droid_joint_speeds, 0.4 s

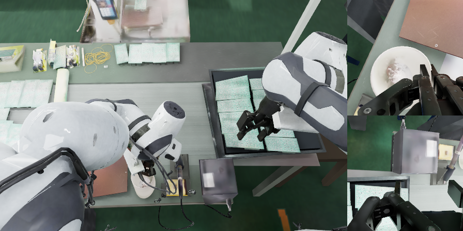R joints -4 -26 11 -146 24 105 -14, 321 -181 257, -27 31 -91, -8 94 34, 70. L joints -32 0 0 -153 16 129 16, 283 178 67, -20 39 -90, 89 45 -1, 7. Camera 9 53 951, 49 0 -87, -1 -100 0

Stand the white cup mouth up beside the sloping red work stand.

[0.00, 0.00, 0.00, 0.00, 0.00, 0.00, 0.00, 0.20, 0.00, 0.04, 0.00, 0.02, 0.01, 0.01, -0.01, 0.68]
